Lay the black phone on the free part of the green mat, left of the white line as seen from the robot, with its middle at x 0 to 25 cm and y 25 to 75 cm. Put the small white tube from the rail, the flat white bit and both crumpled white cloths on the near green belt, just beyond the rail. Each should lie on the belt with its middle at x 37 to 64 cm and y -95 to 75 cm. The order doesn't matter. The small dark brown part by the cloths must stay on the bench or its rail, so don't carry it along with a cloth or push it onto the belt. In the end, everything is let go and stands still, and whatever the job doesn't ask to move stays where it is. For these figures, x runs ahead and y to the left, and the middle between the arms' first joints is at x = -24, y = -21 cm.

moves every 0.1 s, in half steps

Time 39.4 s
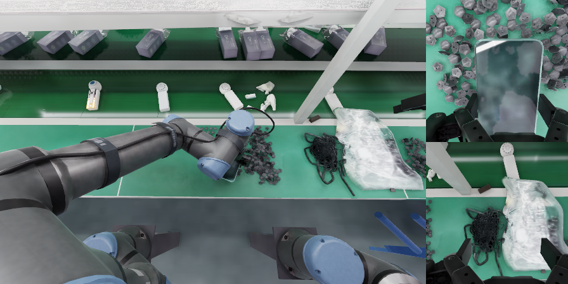C564 R640610331500594534600500499088 L512680316500600499593500463078

L338498515500488500490
L338498515502488499490
L338498513502488499490
L338498513500488500490
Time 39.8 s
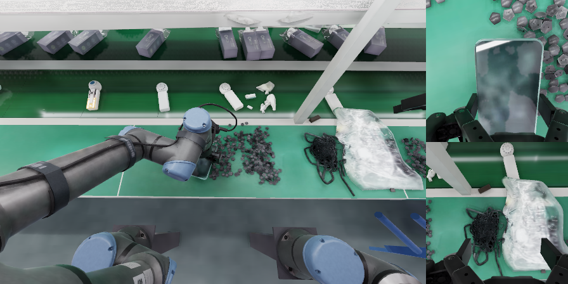C564 R640610331500594534600500499088 L483680318500600500595500470078

L336498514500488500490
L338498513500488500490
L339500510500488500490
L338498513500488500490
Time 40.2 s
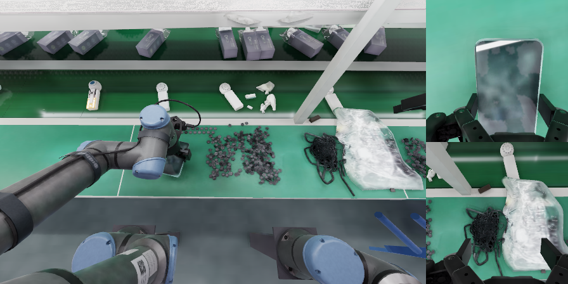C564 R640610331500594534600500499088 L457680321500600500597500476078

L337500511500488500490
L338498513500488500490
L339500510500488500490
L338500513500488500490
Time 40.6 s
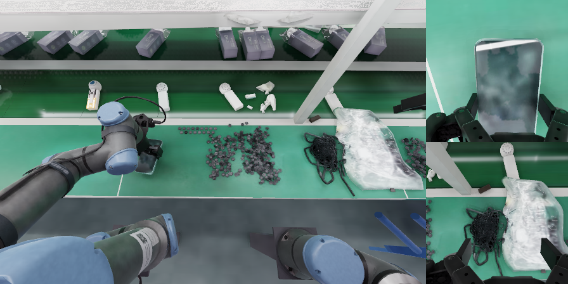C564 R640610331500594534600500499088 L425680323500600500599500485078

L337500511500488500490
L338500513500488500490
L336498514500486500490
L336500514500488500490
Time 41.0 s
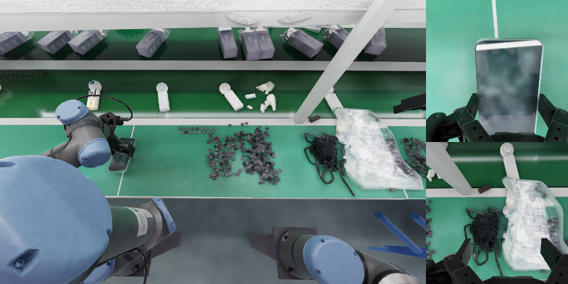C564 R640610331500594534600500499088 L395680325500600499600500492078

L346500512500488500490
L358500510500490500490
L393508509502492499490
L422516505502494499490
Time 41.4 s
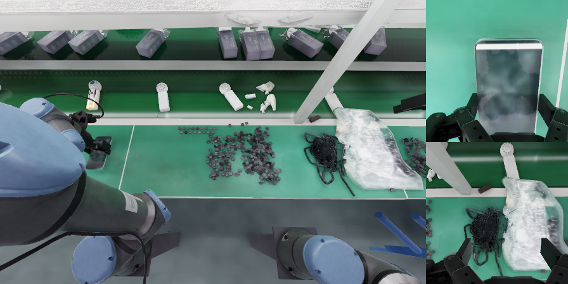C564 R640610331500594534600500499088 L372681327500600500600500498078

L463536502
L482544502
L498542501
L500532500
